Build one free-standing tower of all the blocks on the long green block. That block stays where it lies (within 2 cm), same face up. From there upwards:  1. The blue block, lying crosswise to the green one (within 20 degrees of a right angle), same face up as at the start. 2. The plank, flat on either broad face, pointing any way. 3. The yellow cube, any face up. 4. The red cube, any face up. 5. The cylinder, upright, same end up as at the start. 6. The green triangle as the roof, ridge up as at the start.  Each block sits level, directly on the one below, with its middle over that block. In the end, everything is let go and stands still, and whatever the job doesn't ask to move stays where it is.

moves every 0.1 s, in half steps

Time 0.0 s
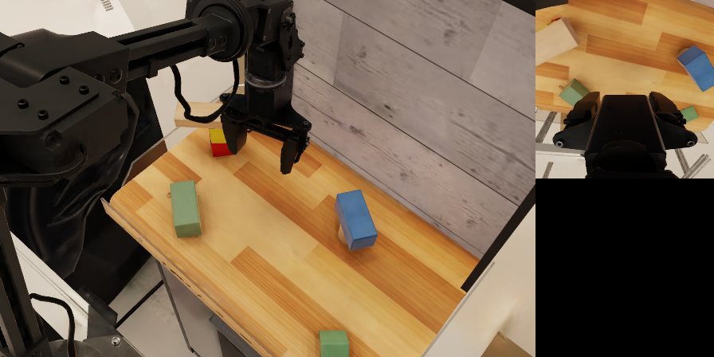C556 R496623338495598481412504547052

R512498493504486500500
R521500483504470500500
R535494480506468500500
R542492475506468500500
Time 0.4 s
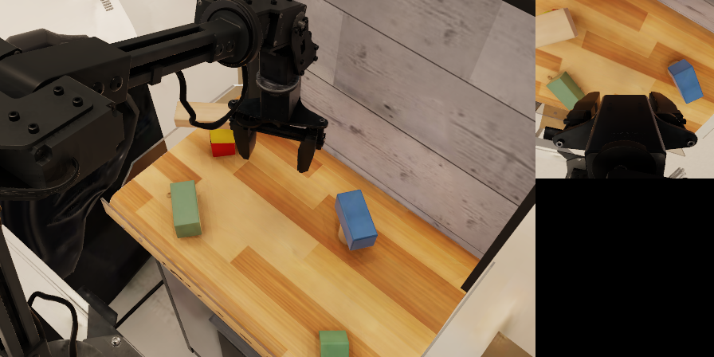C556 R500621337497599485405502531052

R557492478510470499500
R567492477510472501500
R547496483506484500500
R549506481504486500500
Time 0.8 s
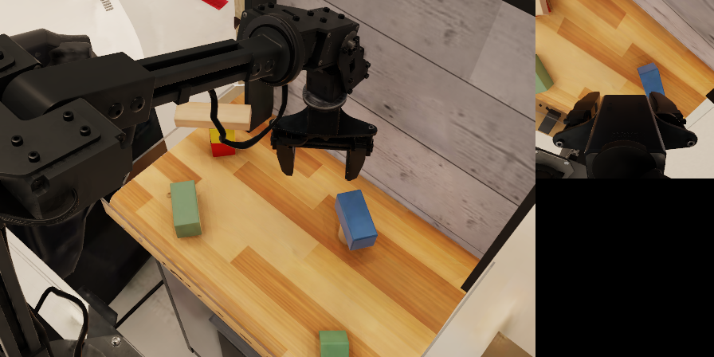C556 R512619332501600490400502509052

R552516476504474504500
R545514479504484504500
R533530480502488506500
R523538486502482506500
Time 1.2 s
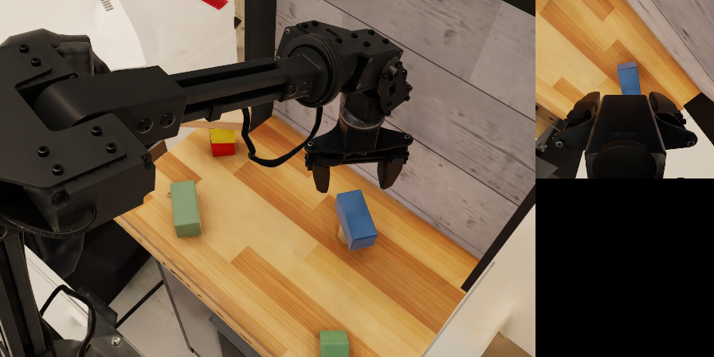C556 R520621328502600495400501493052

R517540489500484506500
R511534489500488506500
R503532492498492504500
R498530494498494504500
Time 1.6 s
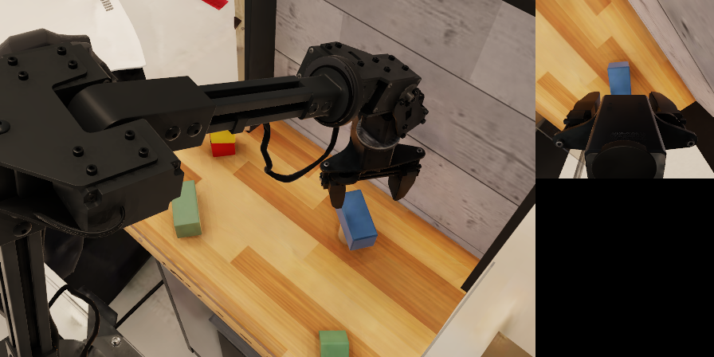C556 R523624327502600497401501485052

R494528496498494504500
R492528497498494506500
R494528494498494506500
R494526496498494504500
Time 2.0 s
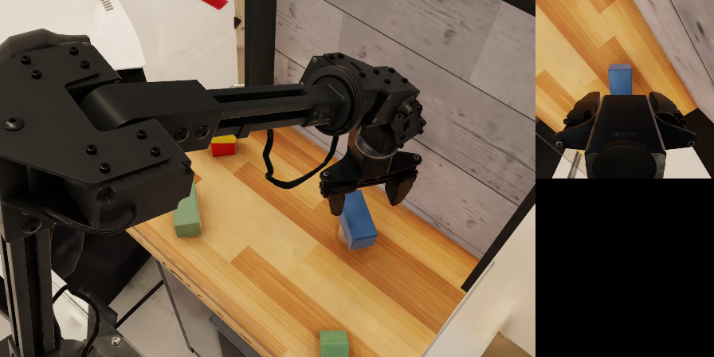C556 R523628327501600498402500480052

R494522494496496504500
R492518497496498504500
R494514498
R494514498
R494512498
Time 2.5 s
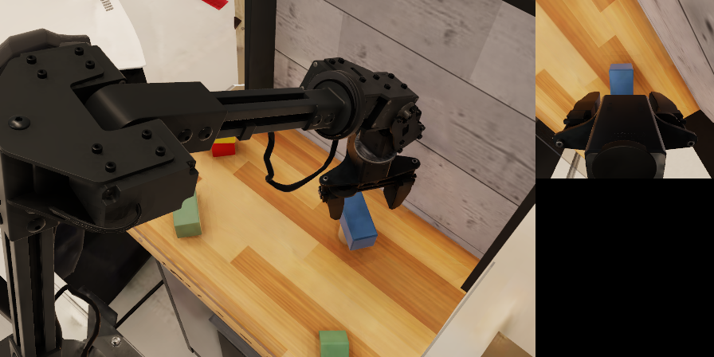C556 R523629327500600497402500480052

R494514498
R496510498
R496506500
hold
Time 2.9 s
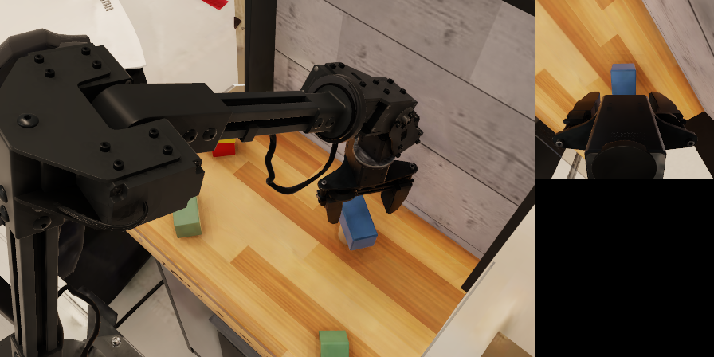C556 R522630326499600496402498479052

hold
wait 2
R500504504
R501506510502498500500
R501506510
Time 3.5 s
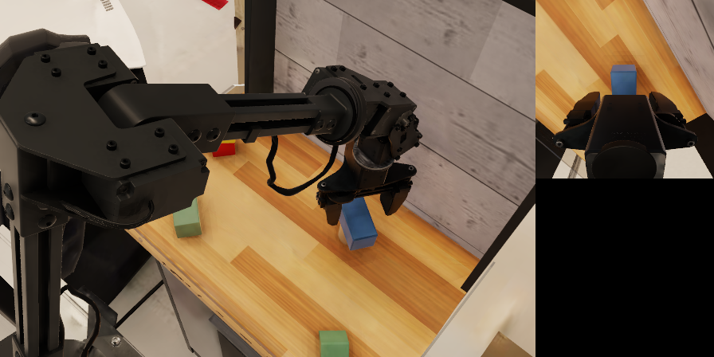C556 R522632327499600496402498479052

R503506512502496500500
R501508514
R501506512
R500508506
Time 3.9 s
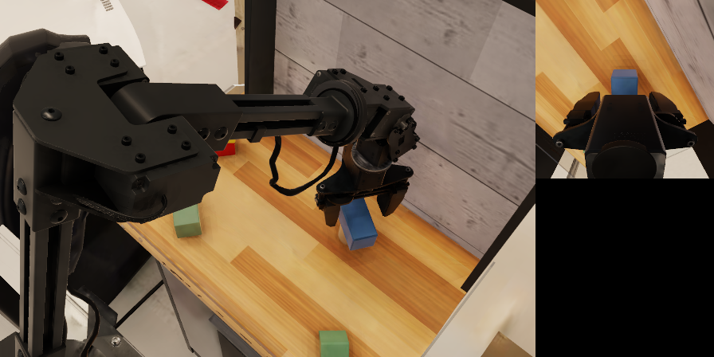C556 R522634327498600496403497478052

R498508504
R494510502500498502500
R496508500
R498510500
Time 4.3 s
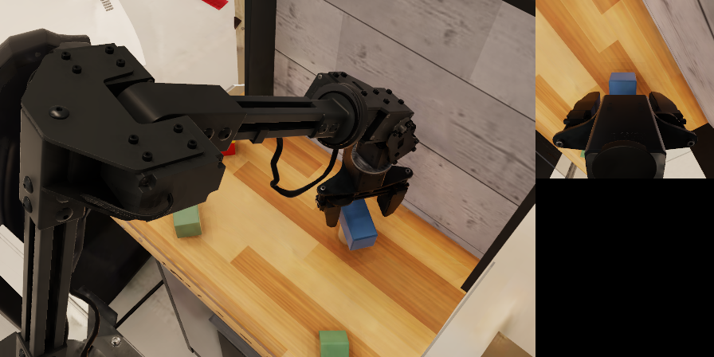C556 R522635328498600497403497477052

R496512500
R496512500
R498512502498500500489
R498512502498500500489
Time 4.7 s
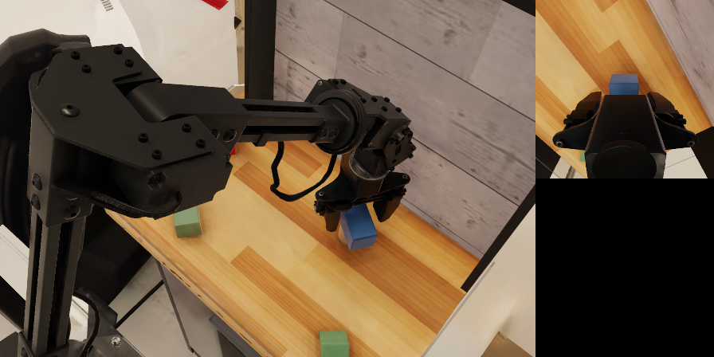C556 R522638328498600497403497477046

R498510502500500500493
R498504502500498500460
R500500502500498500460
R498500502500500500473
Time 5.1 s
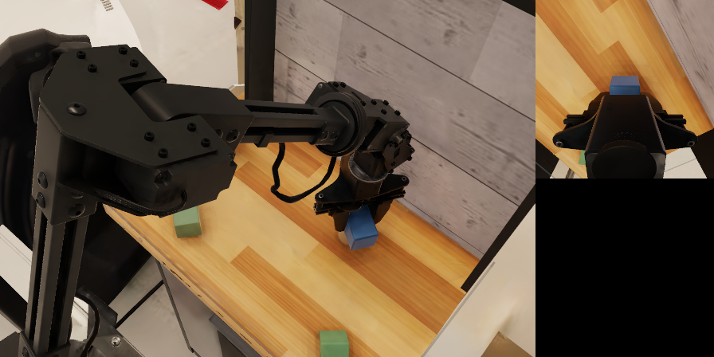C556 R522638328498600497403497477028

R498500502500500500473
R498500500500500500473
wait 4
R500486502500492500490
R502470504502484498490
R494466502502472500490
R484468501500466502490
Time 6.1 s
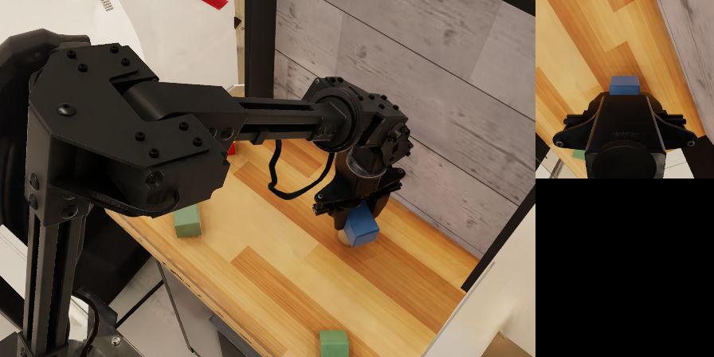C556 R521637328498600496406497466028

R474468504502466500490
R468468504502466500490
R458468505500464500490
R454468505500464500490
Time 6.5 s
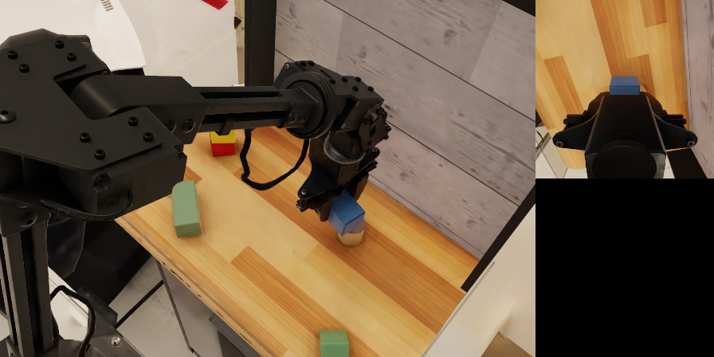C556 R514632329499600496420497441028

R448472506500464500490
R446474508502464500490
R446476506500464500490
R446478508502464500490
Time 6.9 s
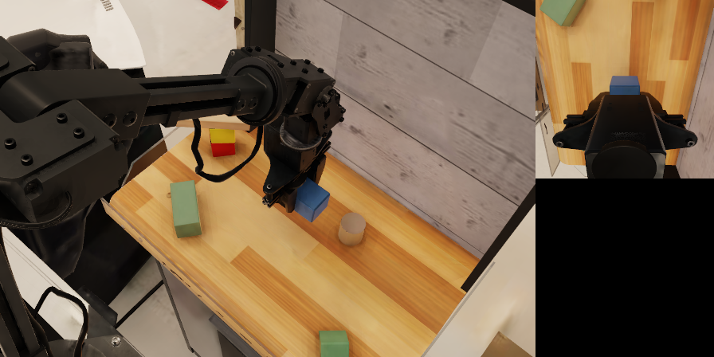C556 R504629331500600496435497424028

R444480508502462500490
R444484508502464500490
R444486508502464500490
R445488510502462500490
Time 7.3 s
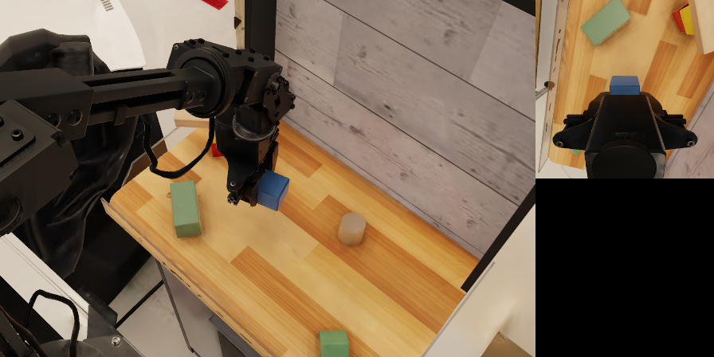C556 R493627332500600496457497410028

R445492510502462500490
R446494508502464500490
R444498508502464500490
R447502510502464500490
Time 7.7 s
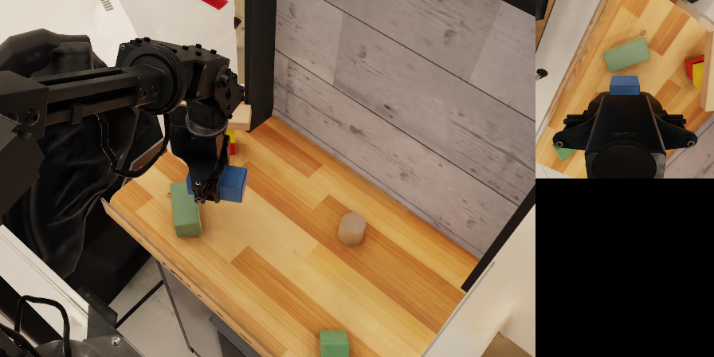C556 R480628333501600495485495401028

R449512510502462500490
R454520507500466500490
R472514504500478500490
R482518503502478500490
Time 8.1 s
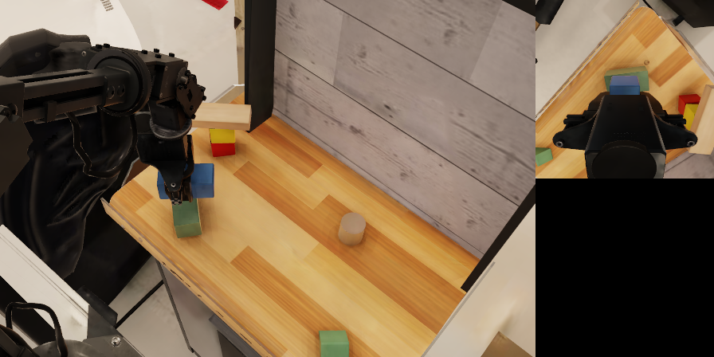C556 R473631334502600497506497400028

R488522503502476500490
R490524499498480502490
R494518500500488502490
R498516500
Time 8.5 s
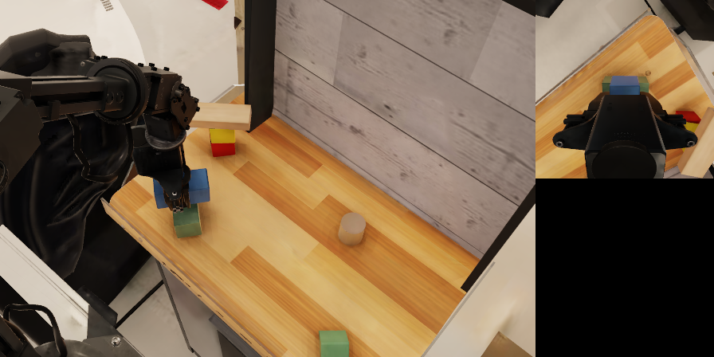C556 R471634334502600497517497402028

R500516500
R500514502
R500514500
R500516500
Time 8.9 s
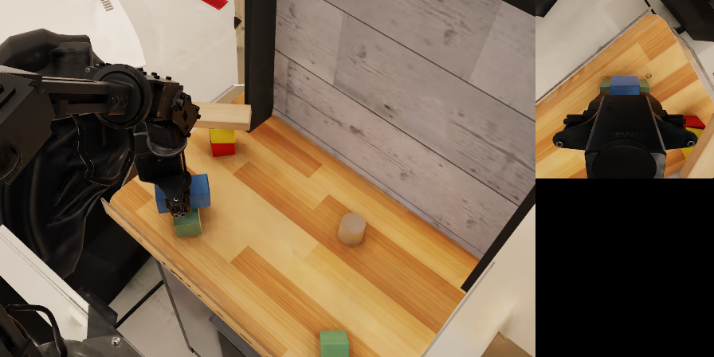C556 R471638335502600498518497402028

R500510498
hold
hold
hold
R502500502500498500514
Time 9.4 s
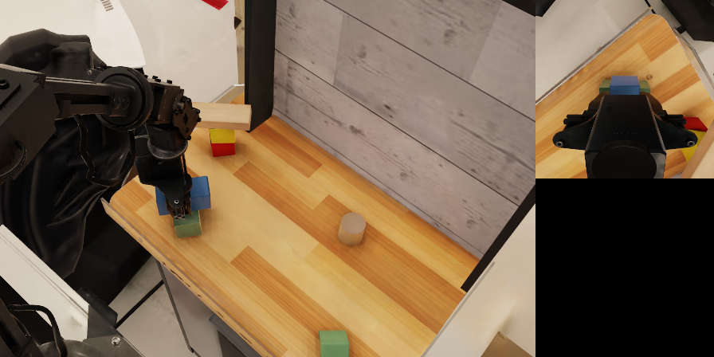C556 R471639334502600498518497402029

R500500502500498500511
R502500500500500500509
hold
hold
hold
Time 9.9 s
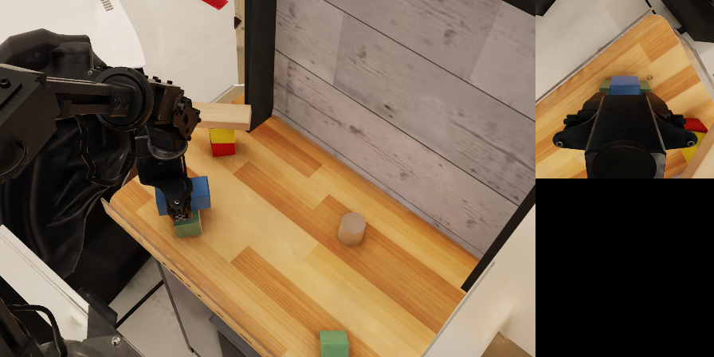C556 R471639334502600497519497402038

R503480508502502498515
R503460512504504498515
R505444512502506498509
R509430517504508498500
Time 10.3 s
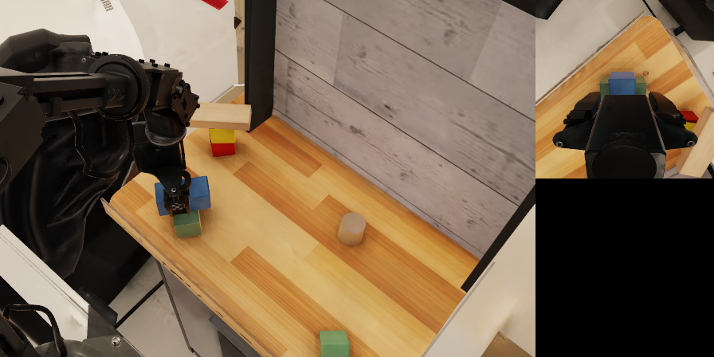C556 R471634335502600497516497401051

R517434541502512498500
R524442562500516498500
R529462570500516498500
R527482564498514498500
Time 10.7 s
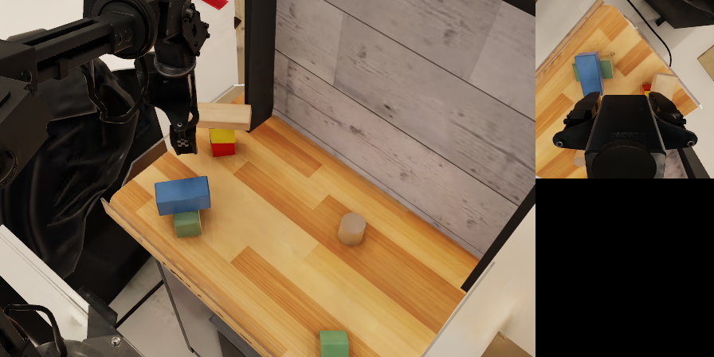C556 R474622347502600501508501400051

R523492549496512498500
R521504543496512498500
R517514537496510498500
R516516531496508498500
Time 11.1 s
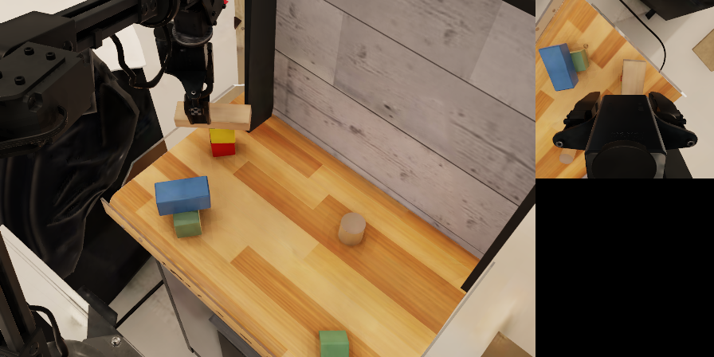C556 R478622357502600501500501400051

R512514523494508498500
R509506511496504498500
R504512500496502500500
R502514496
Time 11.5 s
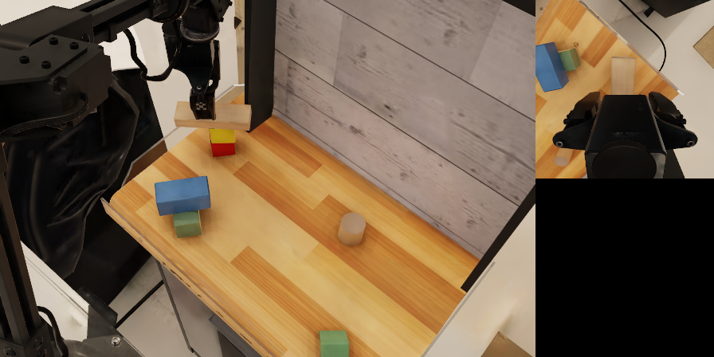C556 R479624361502600499497499400051

R502516496496504498500
R502516498
R502516498
R504516498498504498500
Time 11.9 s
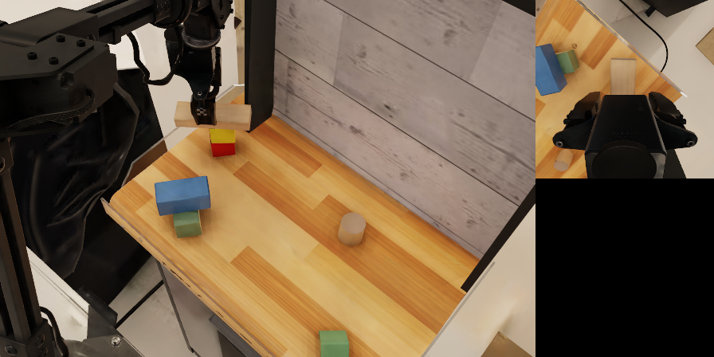C556 R479627360502600498495498400051

R502514496
R502508498
hold
hold
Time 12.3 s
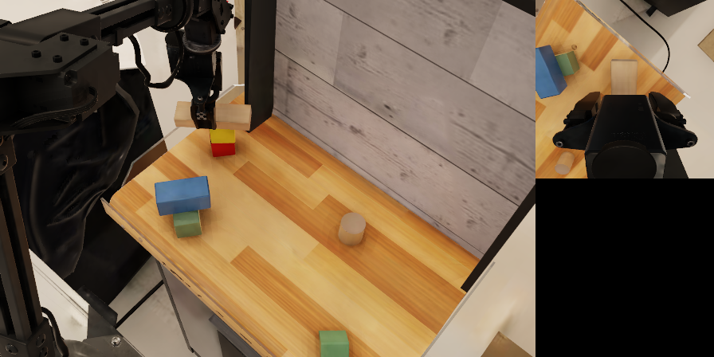C556 R479628360502600497494497400051

R504502500
R504502500
hold
hold
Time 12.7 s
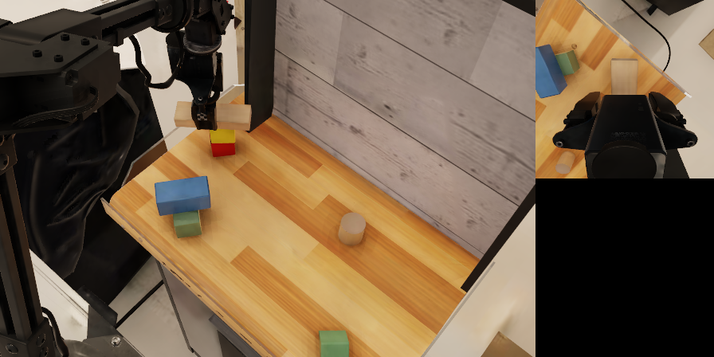C556 R479628360502600497494497400051

hold
R502506500
R500510500
R502514500
R502514500
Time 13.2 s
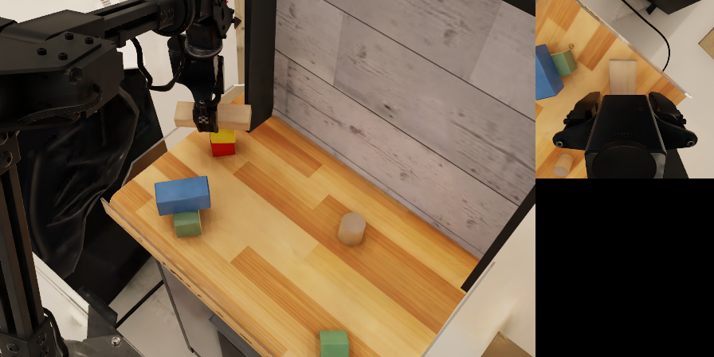C556 R479630361503600497494498400051

R502514500498500500491
R502514498498500500491
R502508500500500500460
R500502500500500500460
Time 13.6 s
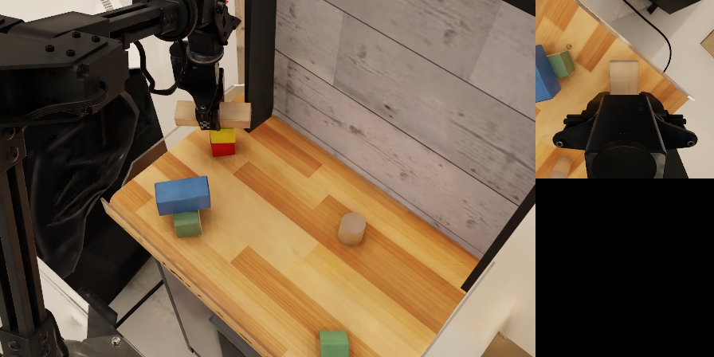C556 R480632361503600497494497400030

R500500500500500500470
R500502498500500500472
R500500500500500500472
R500500500500500500472
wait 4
R498484494
R497470486
R489468463
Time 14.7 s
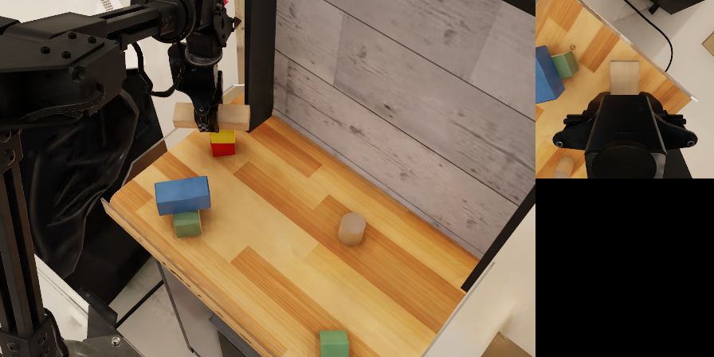C556 R479632360503600496494497400029

R486466443
R481468435
R481470435504498502490
R484476443
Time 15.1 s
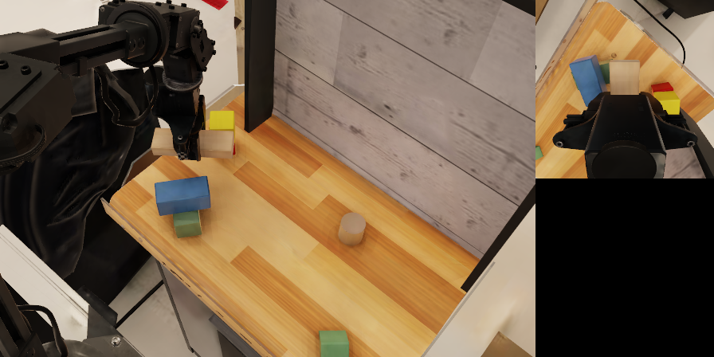C556 R475628345502600494494494400029

R487488451
R487500457
R489502463
R492500472
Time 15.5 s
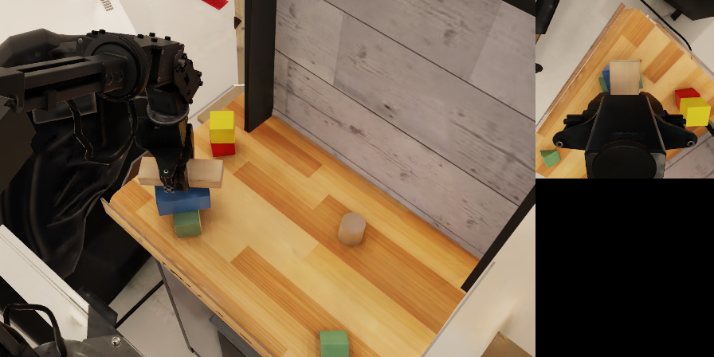C556 R472629336502600494494495400029

R495496484
R498502494
R500508502
R500512500
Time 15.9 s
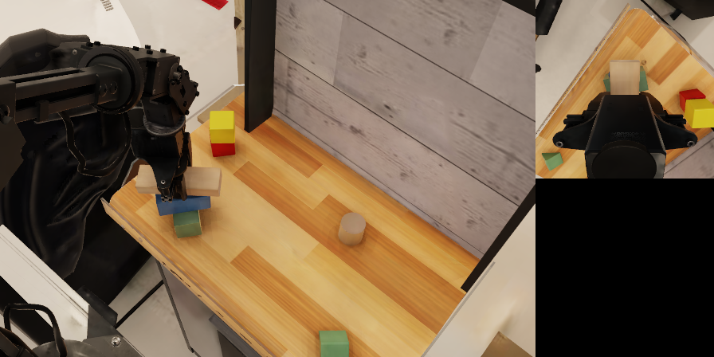C556 R472629335503600496494496400029

R498512500
R498512500500500502490
R498516498
R498512500
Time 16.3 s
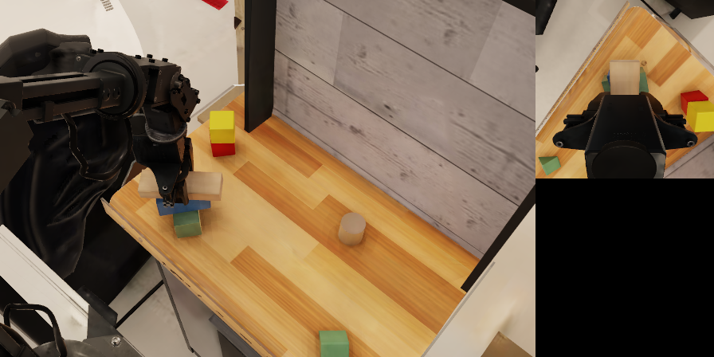C556 R472632335503600497494497400029

R498506500
hold
hold
hold
R498500502500500502514
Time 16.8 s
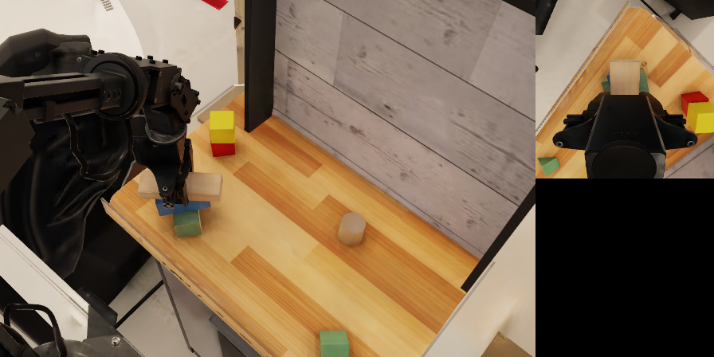C556 R472632335503600497494497400029

R498502500498500502511
R498502500498500502509
hold
R500496502
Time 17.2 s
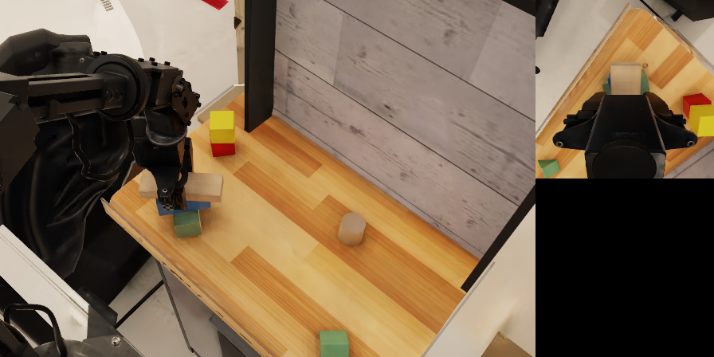C556 R472633334502600496494496400038

hold
R504476504502500496514
R509454507504500494514
R512448527501498490508
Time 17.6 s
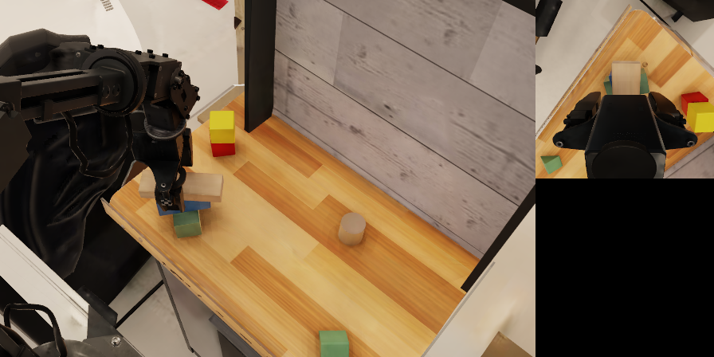C556 R472631334502600496494496400051

R518446551503498486500
R518470563501498488500
R517490567497496490500
R516504563493496490500
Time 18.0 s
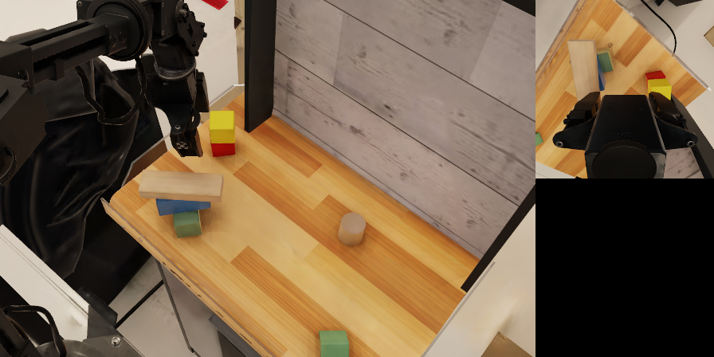C556 R476622347510599500495500400051

R516514555495498490500
R511518543497498492500
R508520536496498494500
R508516530496498494500
